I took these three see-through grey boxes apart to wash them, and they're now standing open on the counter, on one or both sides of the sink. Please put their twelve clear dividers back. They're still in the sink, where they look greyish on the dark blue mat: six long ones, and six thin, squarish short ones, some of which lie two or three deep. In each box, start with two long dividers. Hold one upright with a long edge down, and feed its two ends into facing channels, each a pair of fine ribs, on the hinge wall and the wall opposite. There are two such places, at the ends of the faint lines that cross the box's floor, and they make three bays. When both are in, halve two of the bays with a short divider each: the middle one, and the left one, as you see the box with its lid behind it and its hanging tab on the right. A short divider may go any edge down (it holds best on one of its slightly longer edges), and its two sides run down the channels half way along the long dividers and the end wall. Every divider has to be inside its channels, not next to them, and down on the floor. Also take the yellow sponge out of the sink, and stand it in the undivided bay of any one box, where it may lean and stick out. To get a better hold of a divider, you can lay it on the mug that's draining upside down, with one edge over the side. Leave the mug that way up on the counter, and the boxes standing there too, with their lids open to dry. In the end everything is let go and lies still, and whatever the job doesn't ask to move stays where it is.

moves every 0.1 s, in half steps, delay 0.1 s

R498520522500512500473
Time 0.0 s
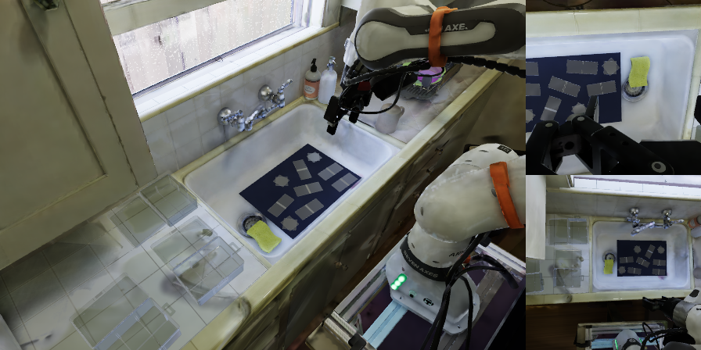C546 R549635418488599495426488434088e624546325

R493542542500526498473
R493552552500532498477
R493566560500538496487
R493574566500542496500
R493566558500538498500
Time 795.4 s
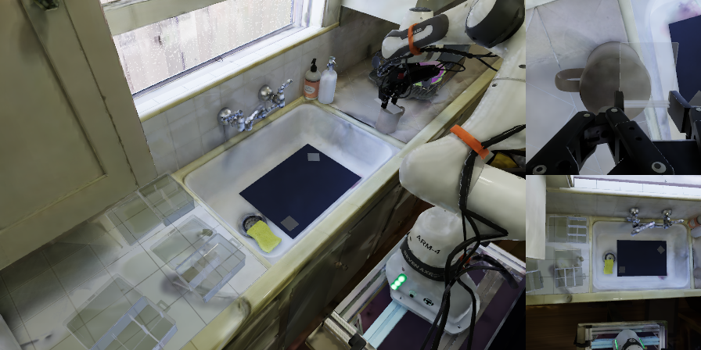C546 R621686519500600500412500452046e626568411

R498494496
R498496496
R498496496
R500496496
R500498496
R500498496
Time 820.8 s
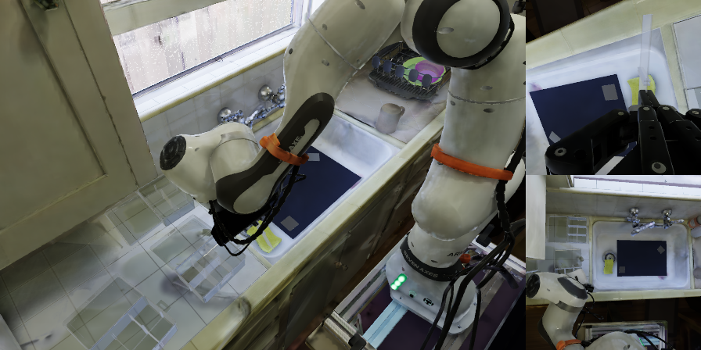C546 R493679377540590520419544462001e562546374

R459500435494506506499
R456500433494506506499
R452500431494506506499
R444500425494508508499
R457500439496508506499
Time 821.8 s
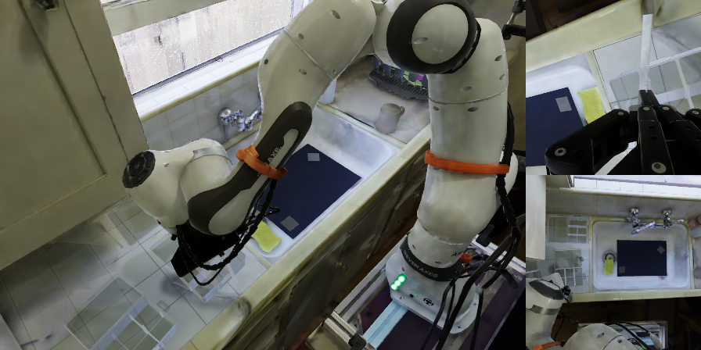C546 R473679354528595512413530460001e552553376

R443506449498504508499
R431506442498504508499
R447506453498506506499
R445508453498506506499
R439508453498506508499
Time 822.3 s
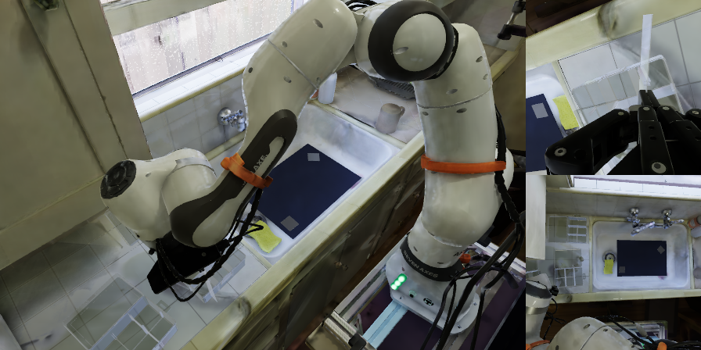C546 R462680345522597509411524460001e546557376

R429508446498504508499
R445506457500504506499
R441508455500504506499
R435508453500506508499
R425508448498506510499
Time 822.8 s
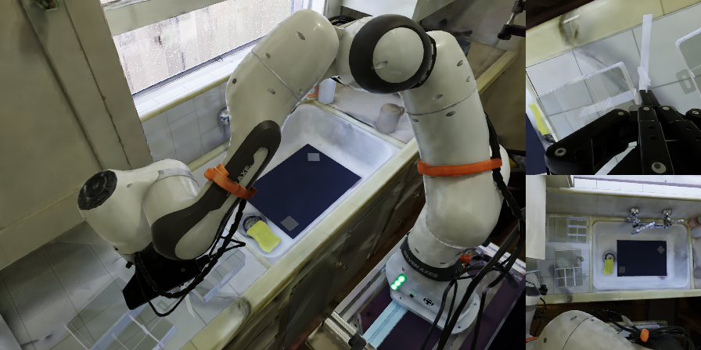C546 R450680337516599506410517460001e540563374

R441508459500506506499
R439508457500504506499
R433510454500504508499
R423508446498504510499
R439508457498506506499
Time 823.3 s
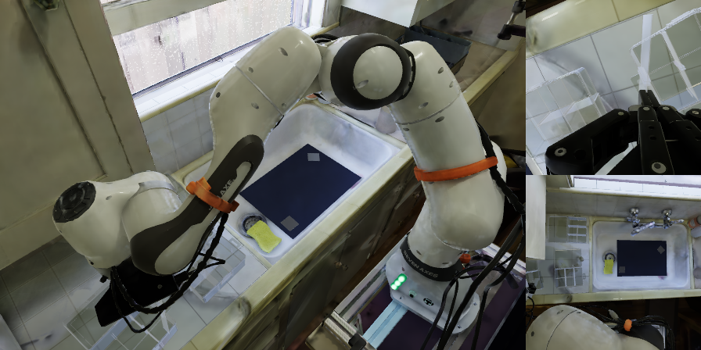C546 R438681328509600503409510460001e533569372

R437512455498506506499
R435514457500506506499
R435514457500506508499
R441518459500506508499
R451522463500504506499
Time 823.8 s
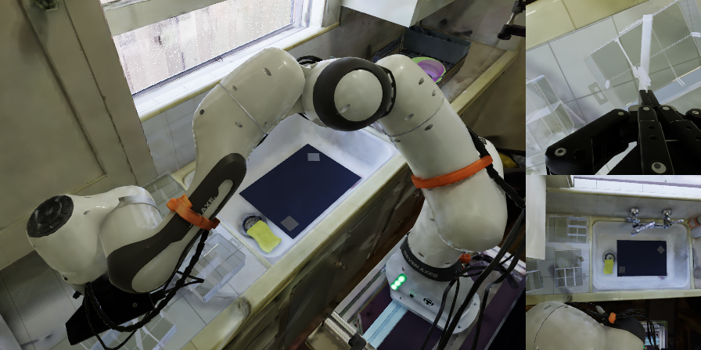C546 R428683321504600501408504461001e528576368

R459522471500504504499
R467520477
R476512485
R484512490
R490514494
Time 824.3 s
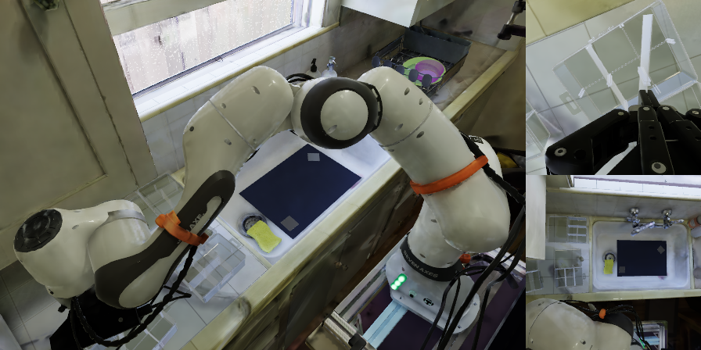C546 R421686316501600499408501461001e524582365

R492516494504504500499
R494518494
R494518492
R494516492
R496510494
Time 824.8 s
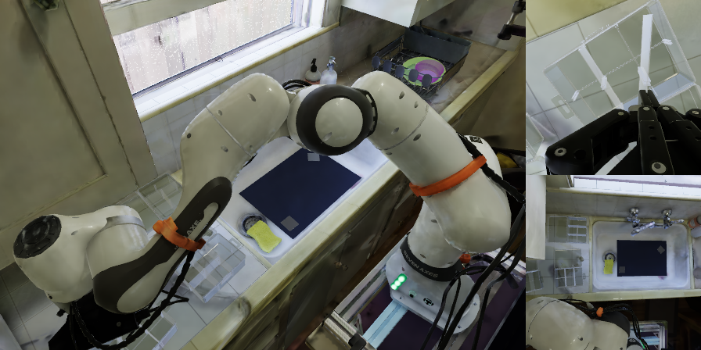C546 R420689316501600499408501461001e523584364

R496506496
R498502498
hold
hold
hold
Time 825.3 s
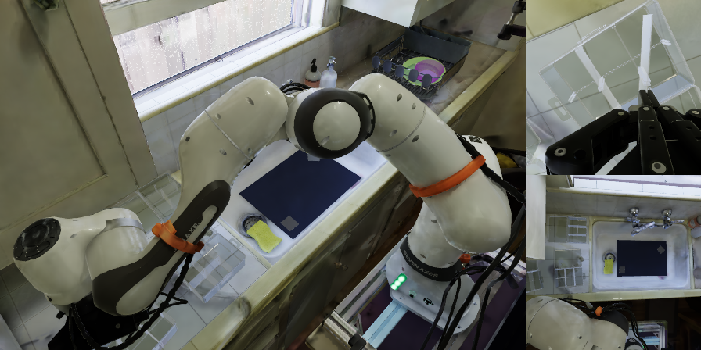C546 R419690316501600499408500461001e522585363

hold
hold
hold
R504498502
R504498504
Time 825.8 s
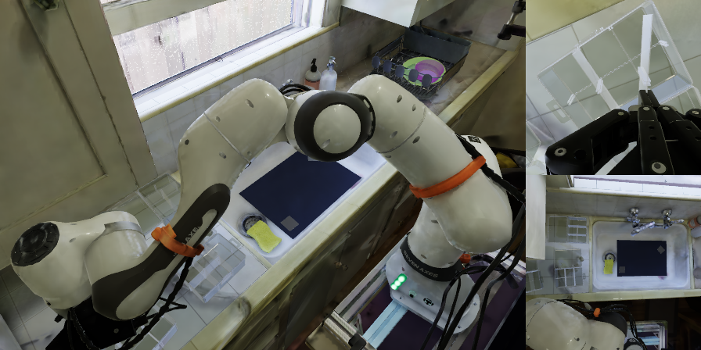C546 R419690315500600500407500463001e522585362

R504498504
R504498502
hold
hold
hold
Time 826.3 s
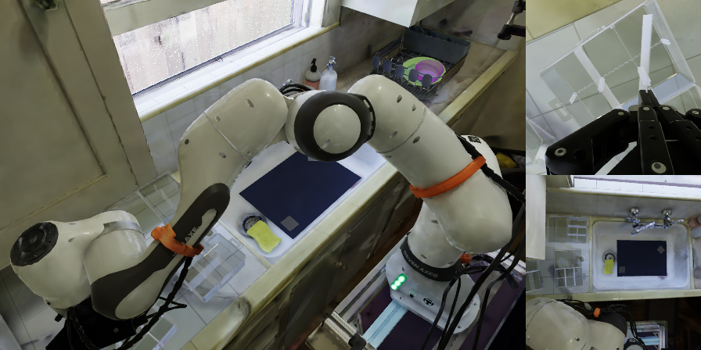C546 R419690315501600501407501463001e522586362

hold
R500506500
R500514502500498498499
R500520502
R500526502
R498530502
R496530500
R492524498
R490516496
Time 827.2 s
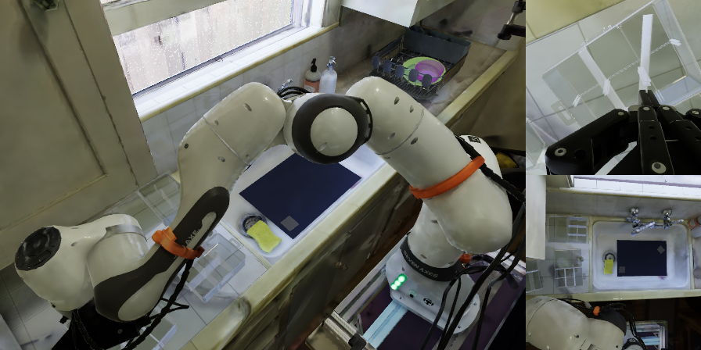C546 R421694316503600502407504463001e521587362

R488510496
R486506494498484502499
R486504494498468502499
R486506492498452502499
R486506492498446500499
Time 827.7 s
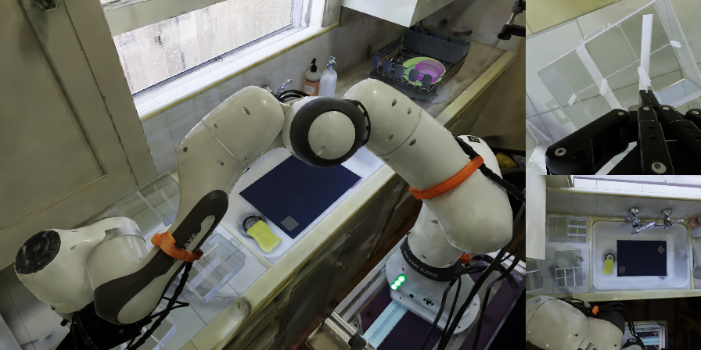C546 R419695316502600502412503453001e521588362

R488506490498442500499
R490504488498442498499
R490504488498442498499
R490502490498442498499
R492502492496456498499
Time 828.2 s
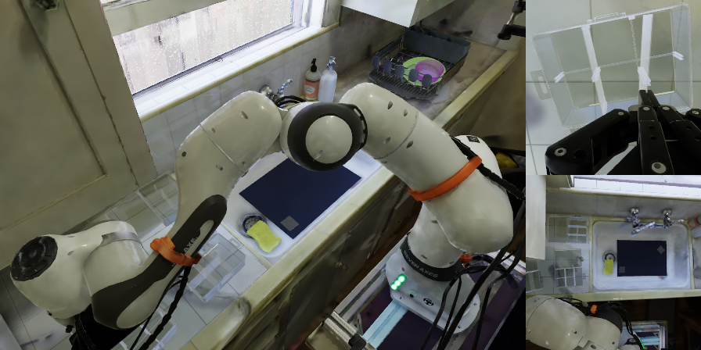C546 R418696315501600504432503427001e520590361

R496502494496472498499
R498502496496484498499
R500500496498490498499
R500500498498494498499
R500500496498494498499
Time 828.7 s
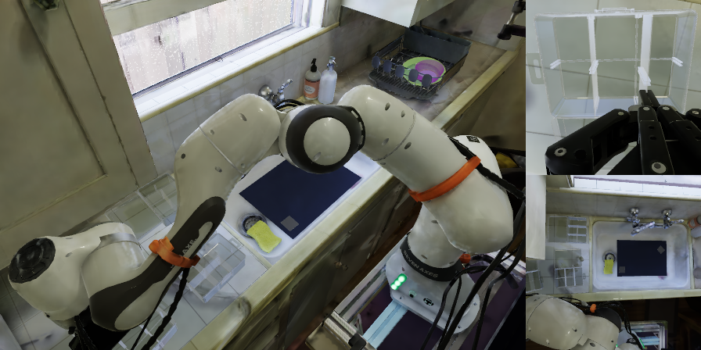C546 R417696314501600503440503420001e519592361

hold
hold
hold
hold
hold
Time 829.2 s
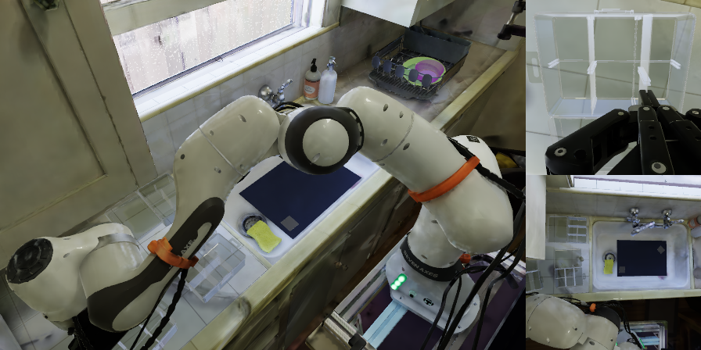C546 R417696314502600503442503419001e519593361

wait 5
R502502502
R504504502
R504506504
R504508504
R504510502
R504510502
R504508500
R502506500
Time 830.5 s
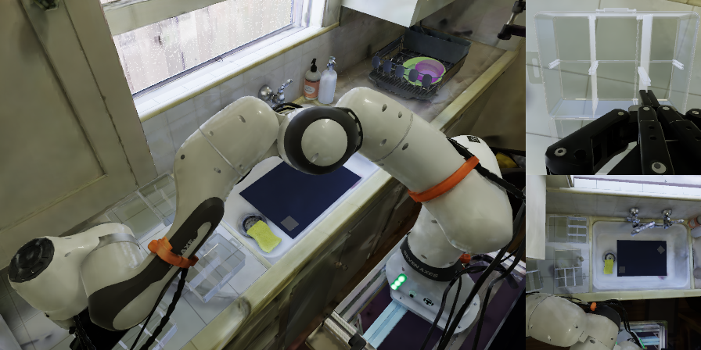C546 R417697314502600502442503419001e519593361

hold
hold
hold
hold
R500502502
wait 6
